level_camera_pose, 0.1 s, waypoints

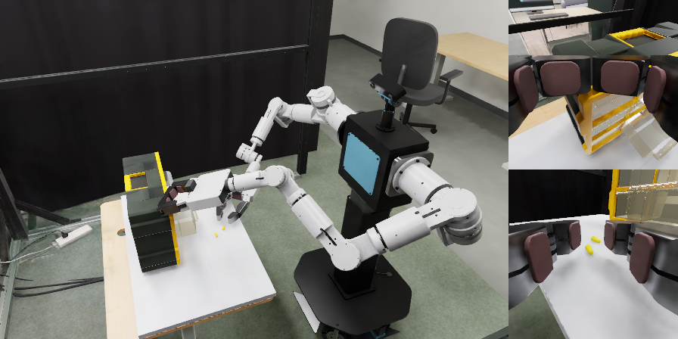R -133 1132 1268, -35 9 -93, -93 3 36, 44. L -344 851 1047, -91 37 18, 20 2 98, 0. Base. Camera 1174, 0 56 83, 100 0 0
R467783567465509407407503536044 L414713512409537518520502598000 B500500500

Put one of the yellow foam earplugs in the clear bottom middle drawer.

R467783567465508407407503536042 L414713512409538517519502598000
